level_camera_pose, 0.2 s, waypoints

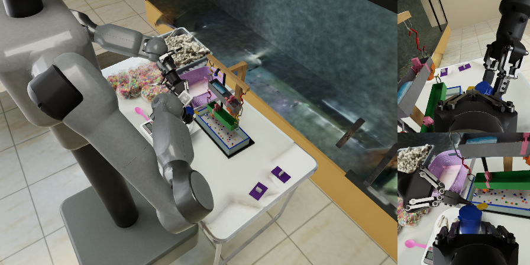R -53 867 805, 14 77 63, 76 32 -57, 45. L -28 842 827, 55 52 -66, -83 22 -52, 0. Camera 1059, 0 77 63, 100 0 0
R487717451514577563576532443045 L493710457555552434417522448000

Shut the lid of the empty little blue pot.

R488718450517575564577530444000 L492705461556551434418524448000
